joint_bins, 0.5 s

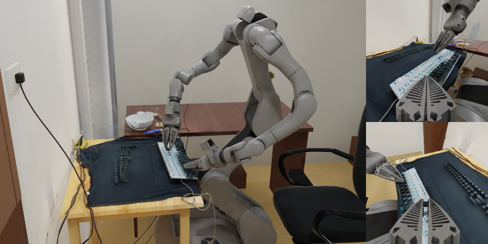R joints -54 -54 -50 -121 26 -46 26, 390 -15 82, 19 57 -80, 94 -33 -1, 14. L joints 114 20 -5 -99 -1 -13 -39, 313 135 43, 63 -63 -47, -71 -71 0, 0. Camera 508 1782 874, -10 -93 -34, -99 11 0

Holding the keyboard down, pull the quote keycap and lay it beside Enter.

168 165 106 219 104 183 167 16 128 128 128 128 128 128 128 0
